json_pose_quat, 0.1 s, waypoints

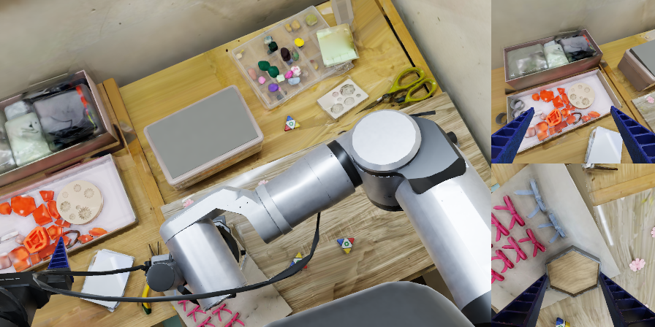R 228 43 24, 0 0 -100, 98 -18 0, 69. L 339 321 170, 78 -21 -60, -26 -97 1, 103. Camera 181 19 957, 21 -7 -97, -32 -95 0
{"right": {"position": [0.228, 0.043, 0.024], "rotation": [0.001, -0.767, -0.642, -0.001], "gripper": 0.069}, "left": {"position": [0.339, 0.321, 0.170], "rotation": [0.062, 0.886, -0.114, 0.445], "gripper": 0.103}}

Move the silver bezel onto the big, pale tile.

{"right": {"position": [0.228, 0.043, 0.025], "rotation": [0.000, -0.766, -0.643, 0.000], "gripper": 0.082}}
